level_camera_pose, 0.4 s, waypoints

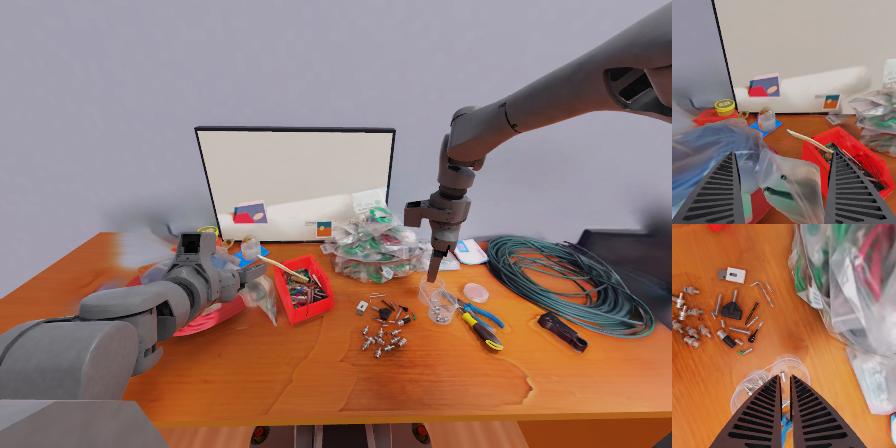R 260 486 558, 0 100 0, 34 0 94, 12. L -227 404 491, 0 48 88, 100 -1 0, 119. Base. Camera 575, 0 50 86, 100 -1 0
R565621390500600500534500594012 L443601373500548588600499500119 B500500500

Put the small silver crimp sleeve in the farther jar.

R553618382500600501540499592011
